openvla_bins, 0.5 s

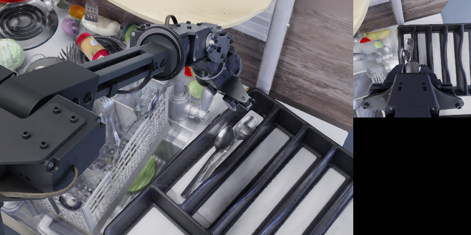R 65 -34 649, 30 29 91, 70 59 -41, 31. Camera 729, 0 -55 -83

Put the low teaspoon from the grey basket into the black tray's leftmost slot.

134 145 166 129 131 128 0
